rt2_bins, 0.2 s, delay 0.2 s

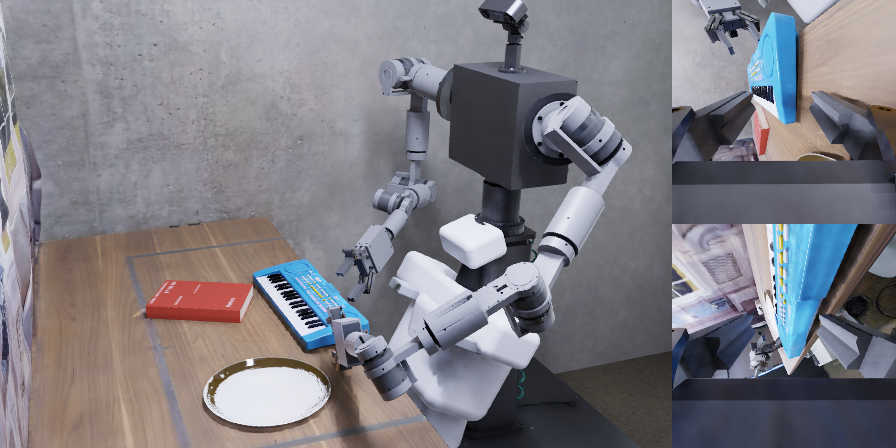R 396 27 68, 75 58 -33, -39 -3 -92, 69. L 510 249 59, -13 -90 -41, -2 42 -91, 61. Camera 1032 1670 878, -33 -88 -34, -94 35 0

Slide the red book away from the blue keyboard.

0 127 128 129 128 126 130 21 128 129 131 128 128 132 22
